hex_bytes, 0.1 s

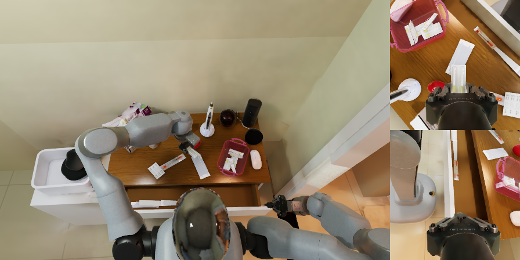R 356 1179 295, -47 85 24, 4 -25 97, 0. L -12 1116 557, 15 99 7, -66 15 -74, 36. Camera 1240, 1 85 52, 100 -1 0

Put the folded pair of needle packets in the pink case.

800800800800800800FEF8EB6F084B84784392FB63
